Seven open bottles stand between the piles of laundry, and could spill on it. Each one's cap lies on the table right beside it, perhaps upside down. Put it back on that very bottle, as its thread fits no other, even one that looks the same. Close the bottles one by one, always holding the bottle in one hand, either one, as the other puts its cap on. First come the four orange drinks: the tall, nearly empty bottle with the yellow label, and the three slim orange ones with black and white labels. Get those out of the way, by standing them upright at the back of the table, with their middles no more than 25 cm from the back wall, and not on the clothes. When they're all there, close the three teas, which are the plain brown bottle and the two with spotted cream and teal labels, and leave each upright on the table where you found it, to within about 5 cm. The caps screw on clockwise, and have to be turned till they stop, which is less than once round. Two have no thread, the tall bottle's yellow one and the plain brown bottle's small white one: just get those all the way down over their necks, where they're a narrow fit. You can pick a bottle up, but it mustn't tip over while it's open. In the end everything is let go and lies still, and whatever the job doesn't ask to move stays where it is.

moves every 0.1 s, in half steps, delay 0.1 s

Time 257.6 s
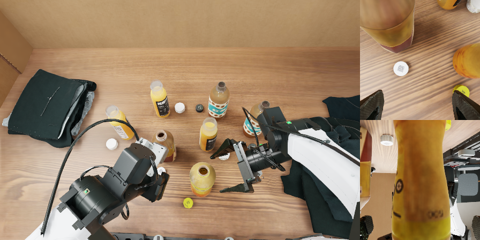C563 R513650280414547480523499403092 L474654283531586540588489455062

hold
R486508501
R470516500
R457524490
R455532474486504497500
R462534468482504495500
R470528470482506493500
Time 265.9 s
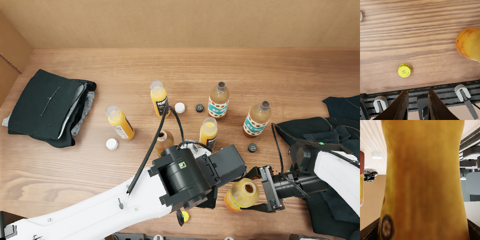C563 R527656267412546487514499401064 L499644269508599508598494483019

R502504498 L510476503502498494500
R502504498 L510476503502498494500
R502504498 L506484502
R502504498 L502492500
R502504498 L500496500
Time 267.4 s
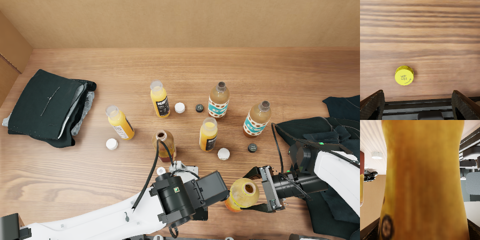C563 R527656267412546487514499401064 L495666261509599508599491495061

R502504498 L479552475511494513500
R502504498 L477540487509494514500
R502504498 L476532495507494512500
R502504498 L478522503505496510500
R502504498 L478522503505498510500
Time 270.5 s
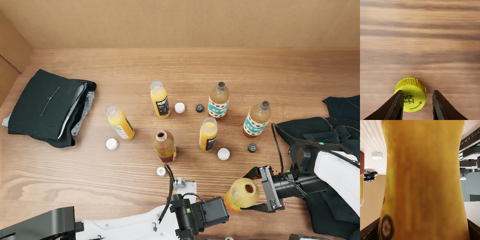C563 R527656267412546487514499401064 L492683258502599513600499496025

R502504498
R502504498 L504476498
R502504498 L502456496
R502504498 L514434503499496490500
R502504498 L529416510499492480500
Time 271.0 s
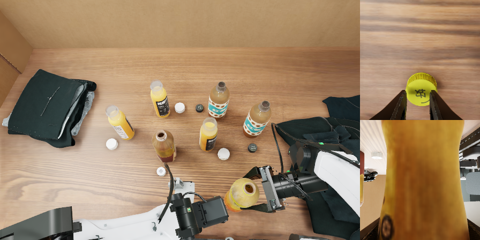C563 R527656267412546487514499401064 L490679257497599511600503496023

R502504498 L533412518497486478500
R502504498 L533416522495480478500
R502504498 L538404528491472478500
R502504498 L540386530489464479500
R502504498 L552360533493458476500
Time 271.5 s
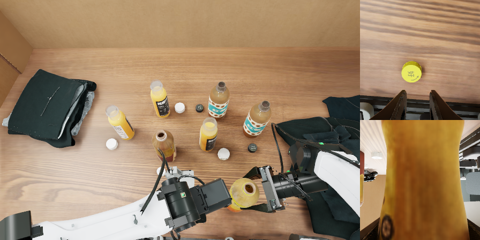C563 R527656267412546487514499401064 L494662262504600506599496510023

R502504498 L558348531497454476500
R502504498 L564346529503454478500
R502504498 L564354529505454480500
R502504498 L578372526507460482500
R502504498 L591386523509468483500
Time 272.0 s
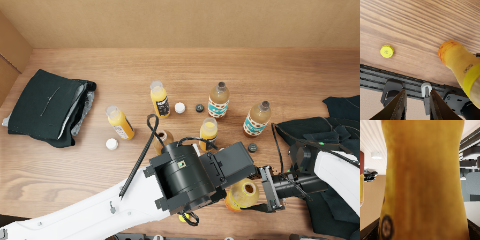C563 R527656267412546487514499401064 L505631268514599508592484535023

R502504498 L591424517509480489500
R502504498 L583454510512490493500
R502504498 L570482504512498499500
R502504498 L566492500512502501500
R502504498 L558502499512504505500
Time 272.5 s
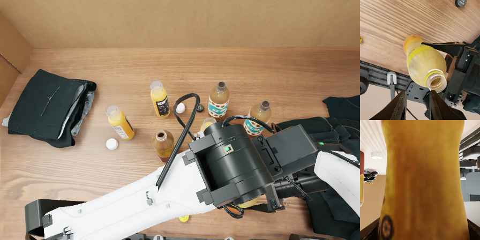C563 R527656267412546487514499401064 L523622270517598513590479538023

R502504498 L552506499514506505500
R502504498 L532502500512504503500
R502504498 L514496501508500502500
R502504498 L504490504508498500500
R502504498 L504490504506498498500
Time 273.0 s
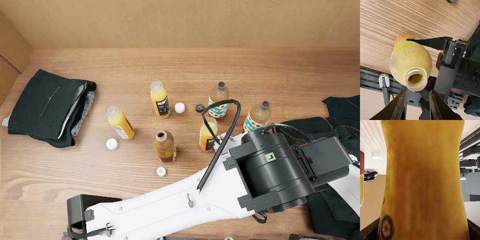C563 R527656267412546487514499401064 L529623269515598516592481535023

R502504498 L502492502506498498500
R502504498 L502492500
R502504498 L502494500
R502504498 L502494500
R502504498 L500496500
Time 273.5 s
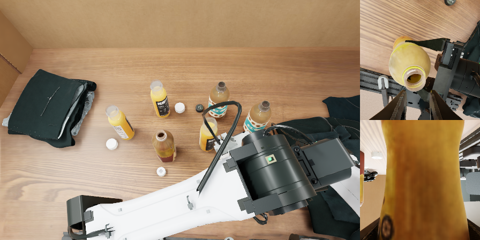C563 R527656267412546487514499401064 L529623270515597518592480535023

R502504498
R502504498
R502504498
R502504498
R502504498
R502504498 L478494501496498498500
R502504498 L454490502492496496500
R502504498 L416502499486494499500
R502504498 L392512498484494497500
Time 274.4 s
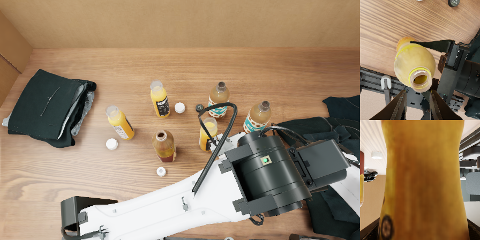C563 R527656267412546487514499401064 L524623270514598517591481537023

R502504498 L387552486482504503515
R502504498 L395588476482516509515
R502504498 L412622467483530515522
R502504498 L424638464483536515515
R502504498 L434640462489542513517
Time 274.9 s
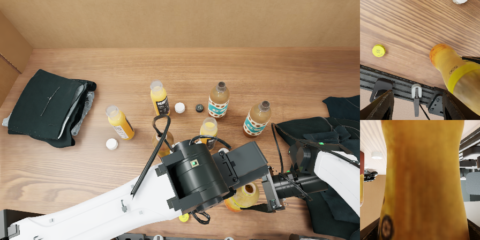C563 R527656267412546487514499401064 L504641267510599509594488533051

R502504498 L436638461491546513510
R502504498 L442624459499546512505
R502504498 L448614457505546514500
R502504498 L458590462507538514500
R502504498 L462574470509530514500
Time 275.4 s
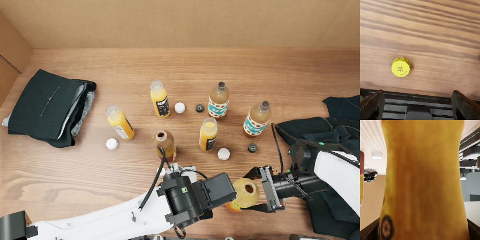C563 R527656267412546487514499401064 L495664260505600507599494510061

R502504498 L469560480509522512500
R502504498 L469554482509516514500
R502502498 L473538489507510510500
R502504498 L478526495503506510500
R502504498 L480518499500504508500
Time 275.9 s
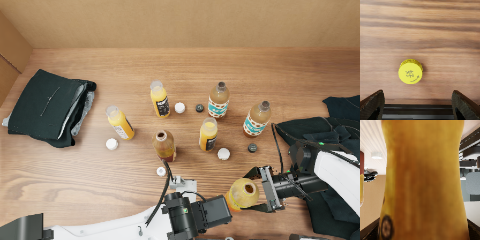C563 R527656267412546487514499401064 L492673257503599512600498498061

R502504498 L484516497500502506500
R502504498 L484516497500502506500
R502504498 L484516497498502506500
R502504498 L486512497498502506500
R502504498 L492508498
